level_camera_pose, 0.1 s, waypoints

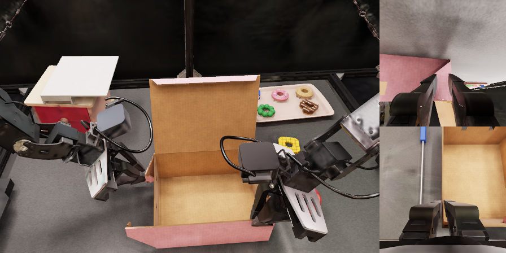R 109 459 263, -49 87 -5, -8 1 100, 3. L -95 481 378, 73 64 23, -30 0 95, 15. Camera 530, 0 69 73, 100 0 0
R527615316451587495492501600003 L476620345573564523470500595015

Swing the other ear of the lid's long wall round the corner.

R527615316451587495493501600000 L480618343575561523472499596016
